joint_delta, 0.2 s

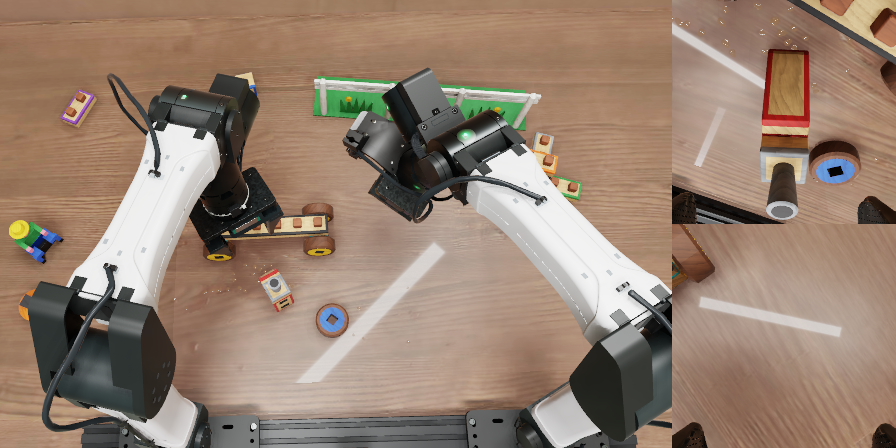R joints 28 98 84 -58 -5 -28, 344 -51 168, 29 22 -93, 83 -55 13, 58. L joints -15 101 88 -87 9 -44, 265 155 157, -21 -12 -97, 50 -87 0, 59. Camera 20 38 903, 33 -1 -94, -2 -100 0

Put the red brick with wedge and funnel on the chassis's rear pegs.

R495508505495503500499 L494500483515504492499
